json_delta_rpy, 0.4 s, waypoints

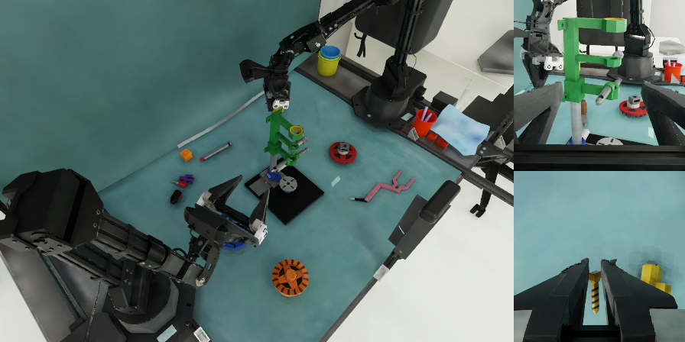R 223 -148 77, 11 16 -98, 83 -56 1, 8. L -29 174 218, 24 -96 17, -97 -24 0, 62. Camera -332 450 824, 43 -42 -80, -69 -72 0

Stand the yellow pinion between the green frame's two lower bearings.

{"right": {"position": {"x": -22.3, "y": 19.4, "z": -29.4}, "rotation": {"roll": 8.0, "pitch": -3.2, "yaw": 3.2}, "grip": 0.00}, "left": {"position": {"x": 0.1, "y": 0.0, "z": 0.0}, "rotation": {"roll": 0.0, "pitch": -0.1, "yaw": 0.0}, "grip": 0.94}}
